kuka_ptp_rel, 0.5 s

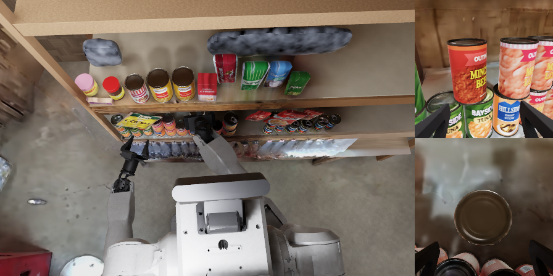R joints -6 -2 32 97 -35 -50 -43, 577 42 112, 68 8 -73, 12 -99 0, 89. L joints -26 20 5 -100 21 -18 23, 473 306 125, 94 -35 5, -35 -94 -1, 68. Camera 74 31 1346, 30 -2 -95, -6 -100 0

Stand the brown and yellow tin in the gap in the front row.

R: PTP_REL {A1 -0.93, A2 -1.10, A3 1.09, A4 -0.07, A5 -3.01, A6 0.48, A7 -1.82}
L: PTP_REL {A1 0.50, A2 -0.68, A3 0.89, A4 1.23, A5 0.68, A6 -1.22, A7 -0.32}
L: GRIP(67.6)
